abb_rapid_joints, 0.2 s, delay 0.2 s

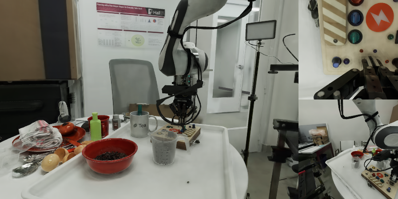R joints -4 55 -25 -104 43 150 38, 526 -311 51, 1 0 -100, 100 -9 1, 0. Camera 341 487 307, 39 -90 -18, -92 -40 1
MoveAbsJ [-4.1,54.8,-25.3,-104.2,42.5,149.9,37.7], vmax, fine, tool0;
g_MoveTo 0.2;

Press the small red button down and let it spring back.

MoveAbsJ [-1.5,50.2,-28.2,-107.3,40.4,147.9,39.7], vmax, fine, tool0;
g_MoveTo 40.2;
